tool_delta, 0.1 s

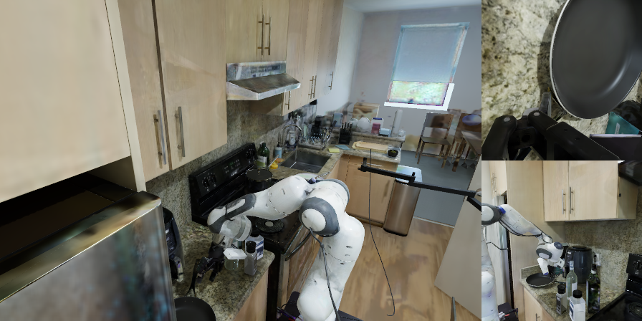R -151 881 826, -37 80 -46, -48 -59 -65, 88. Camera 1021, 0 37 93, 100 0 0

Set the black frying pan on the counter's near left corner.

R507498492500503502500
